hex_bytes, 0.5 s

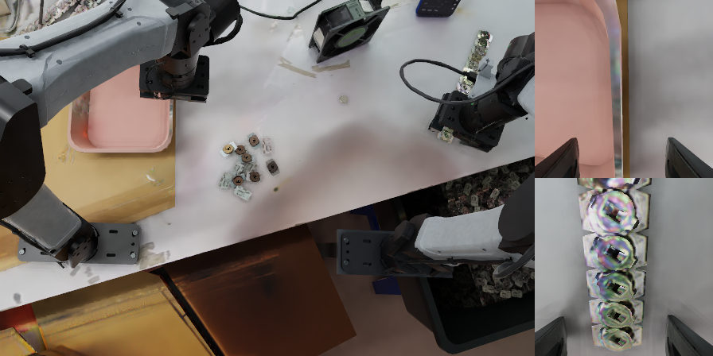R 389 704 213, 1 100 3, 91 0 -41, 62. L -122 653 257, -20 98 0, 98 20 1, 54. Camera 718, 6 98 17, 100 -6 0

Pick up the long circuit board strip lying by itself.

8008008008008008005DB8047FA8017F38047FF750
